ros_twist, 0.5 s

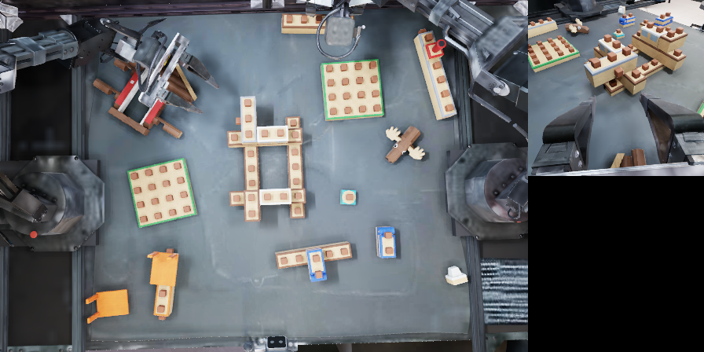R 382 -126 73, 0 1 -100, -6 -100 -1, 57. L 207 133 83, -51 -82 -27, -85 52 4, 55. Camera -8 15 856, 7 1 -100, -3 -100 -1

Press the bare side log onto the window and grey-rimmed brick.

right_twist: {linear: {x: -0.002, y: 0.000, z: -0.027}, angular: {x: 0.00, y: 0.00, z: 0.00}}
right_gripper: {position: 0.058}
left_twist: {linear: {x: 0.000, y: 0.000, z: 0.000}, angular: {x: 0.00, y: 0.00, z: 0.00}}
left_gripper: {position: 0.056}
